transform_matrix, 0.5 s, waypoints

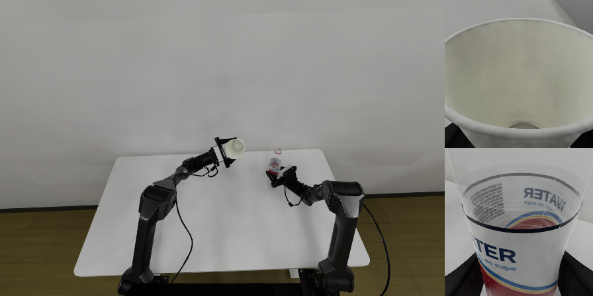R 474 -228 66, 81 51 -29, 53 -85 -2, 57. L 505 -43 232, 32 -94 13, -66 -33 -68, 69. Camera -62 19 923, 63 0 -78, -3 -100 -3
right matrix: 0.253 0.532 0.808 0.474 0.141 -0.847 0.513 -0.228 0.957 -0.016 -0.289 0.066; gripper: 0.057
left matrix: -0.677 -0.661 0.324 0.505 -0.131 -0.325 -0.936 -0.043 0.724 -0.677 0.134 0.232; gripper: 0.069

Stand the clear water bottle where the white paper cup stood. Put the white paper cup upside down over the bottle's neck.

right matrix: 0.191 0.625 0.757 0.471 0.149 -0.781 0.607 -0.192 0.970 -0.003 -0.242 0.080; gripper: 0.053
left matrix: -0.851 -0.496 0.174 0.490 -0.017 -0.306 -0.952 -0.092 0.525 -0.813 0.252 0.298; gripper: 0.068
